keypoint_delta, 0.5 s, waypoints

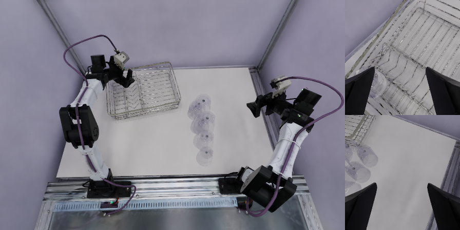R 347 668 463, -43 34 84, 89 0 46, 90. L -261 753 697, 53 48 70, 74 14 -66, 89. Camera 947, -2 86 51, 100 2 0

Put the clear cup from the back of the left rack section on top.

R500500500496500498504500502 L423539565513497476523494498
